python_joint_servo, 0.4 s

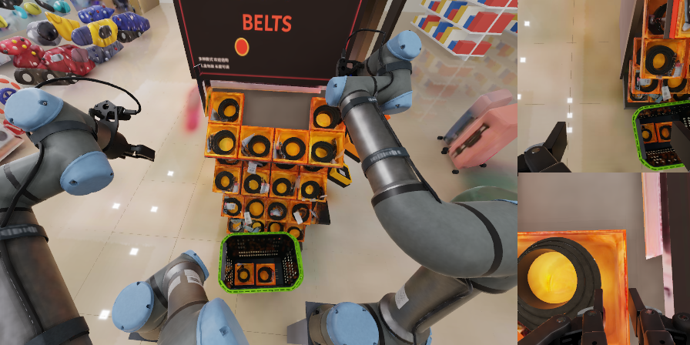R joints -83 -103 -70 -60 102 -83, 730 -292 1350, 55 28 -78, 82 -3 57, 24. L joints -45 -53 -110 -86 71 41, 369 364 1306, 48 1 -88, -1 -100 -2, 88. Camera -48 -45 1777, 64 4 -77, 8 -100 1
right.servo_j([-1.440, -1.806, -1.230, -1.039, 1.780, -1.453])
right.gripper.move(0.024)
left.servo_j([-0.789, -0.924, -1.911, -1.493, 1.239, 0.713])
left.gripper.move(0.088)

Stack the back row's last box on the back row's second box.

right.servo_j([-1.444, -1.832, -1.187, -1.059, 1.783, -1.457])
right.gripper.move(0.023)
